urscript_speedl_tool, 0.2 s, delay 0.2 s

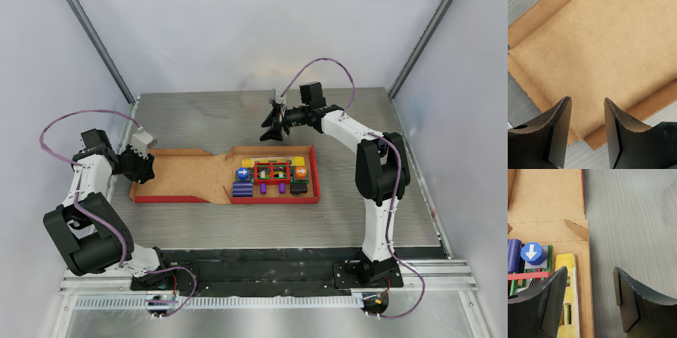R 24 705 562, -95 30 5, 6 1 100, 48. L -364 751 430, 35 77 53, 81 4 -59, 35. Camera 853, -1 87 50, 100 2 0

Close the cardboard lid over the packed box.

speedl(in_tool([0.000, 0.000, 0.000, 0.00, 0.00, 0.00]), a=5) # right
rq_move(125) # right
speedl(in_tool([-0.019, -0.084, 0.026, 0.42, 0.26, -0.47]), a=5) # left
rq_move(156) # left
